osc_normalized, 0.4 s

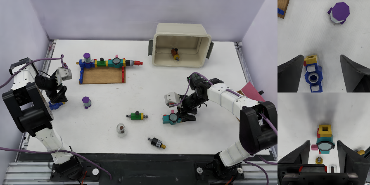R 248 -164 62, -3 50 -87, -100 -7 -1, 63. L 333 388 101, 25 -59 -77, -90 -43 4, 63. Camera -184 49 954, 52 -1 -85, -1 -100 1

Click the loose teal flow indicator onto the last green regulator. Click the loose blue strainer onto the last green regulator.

[0.000, 0.000, 0.000, 0.000, 0.000, 0.000, -0.35, 0.018, 0.054, -0.092, 0.008, -0.004, 0.050, -0.35]
